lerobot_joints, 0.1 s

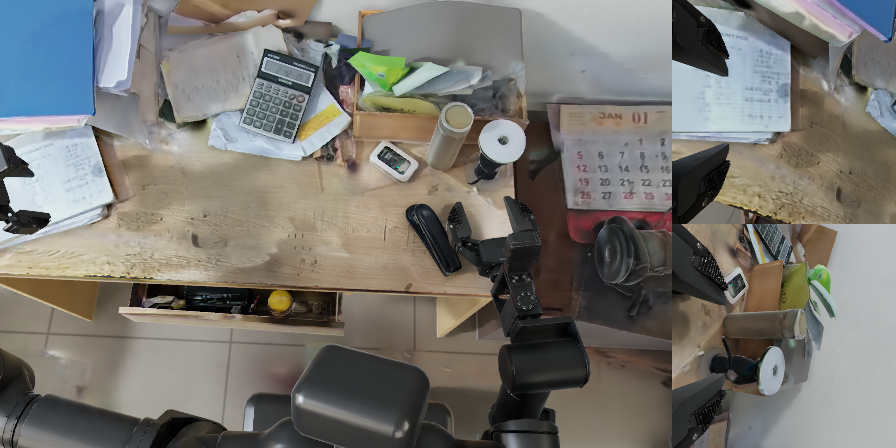R joints -2 -8 -12 -158 -21 80 2, 482 -224 129, 95 16 -27, 16 -99 0, 82. L joints 68 103 67 -50 32 -4 -81, 463 625 86, 31 -32 -90, -87 -47 -14, 82. Camera 69 39 1147, 32 1 -95, 4 -100 0
{"right_j1.pos": -1.6, "right_j2.pos": -8.4, "right_j3.pos": -11.8, "right_j4.pos": -158.2, "right_j5.pos": -20.8, "right_j6.pos": 80.3, "right_j7.pos": 1.6, "right_grip.pos": 100, "left_j1.pos": 67.8, "left_j2.pos": 103.0, "left_j3.pos": 66.9, "left_j4.pos": -50.2, "left_j5.pos": 31.7, "left_j6.pos": -4.0, "left_j7.pos": -80.7, "left_grip.pos": 100}

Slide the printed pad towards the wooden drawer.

{"right_j1.pos": -1.6, "right_j2.pos": -8.4, "right_j3.pos": -11.8, "right_j4.pos": -158.2, "right_j5.pos": -20.8, "right_j6.pos": 80.3, "right_j7.pos": 1.6, "right_grip.pos": 100, "left_j1.pos": 68.9, "left_j2.pos": 105.6, "left_j3.pos": 65.8, "left_j4.pos": -46.3, "left_j5.pos": 29.5, "left_j6.pos": -6.9, "left_j7.pos": -83.3, "left_grip.pos": 100}
